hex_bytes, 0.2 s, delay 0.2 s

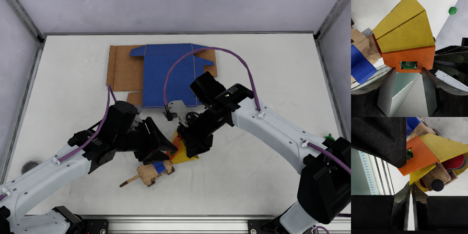R 29 737 230, -62 74 -27, 18 47 86, 2. L -29 730 233, 71 67 23, 58 -74 35, 40. Camera 869, -1 91 42, 100 1 0

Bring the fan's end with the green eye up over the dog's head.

800800800800800800FFF7F67FF81C8008008008B2
